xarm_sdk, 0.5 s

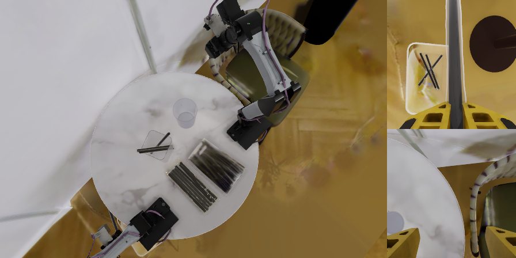R 276 -357 309, 44 1 -90, -1 -100 -2, 60. L 62 495 -135, 34 -28 -90, -8 -96 27, 8. Camera -45 82 1112, 18 -17 -97, -70 -71 0
right.set_servo_cartesian([275.9, -356.6, 308.6, -178.6, -26.0, -1.3])
right.set_gripper_position(536)
left.set_servo_cartesian([61.9, 495.2, -135.0, 163.3, -20.5, 1.5])
left.set_gripper_position(74)

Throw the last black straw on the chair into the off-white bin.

right.set_servo_cartesian([275.9, -356.5, 308.7, -178.6, -26.0, -1.3])
left.set_servo_cartesian([15.1, 485.2, -194.3, 164.7, -13.8, 4.2])
left.set_gripper_position(33)
